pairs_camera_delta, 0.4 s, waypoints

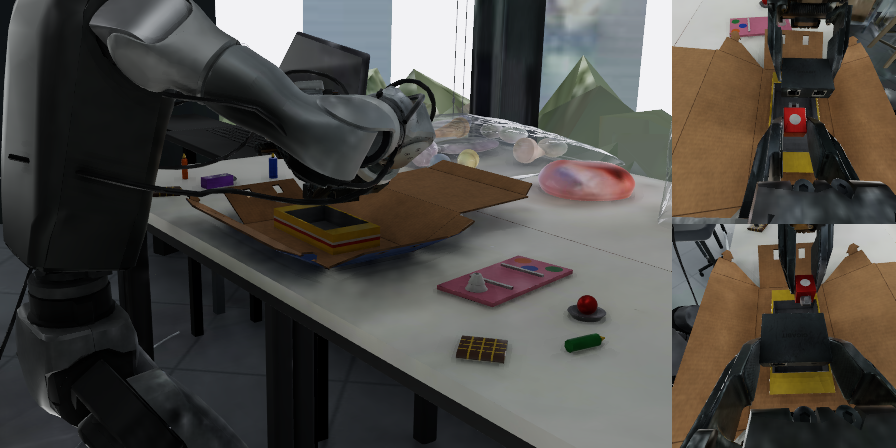R -2 -40 1081, -45 37 82, 85 -11 52, 56. L -27 -63 1143, 44 74 -51, -84 13 -53, 20. Camera 326, 0 -96 -27

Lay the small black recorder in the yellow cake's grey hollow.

R: position x=+1 y=-6 z=+2 rotation rx=+1.2 ry=+0.0 rz=-0.7 grip=-11 | L: position x=+3 y=-4 z=-3 rotation rx=+0.6 ry=+0.8 rz=-0.8 grip=-12
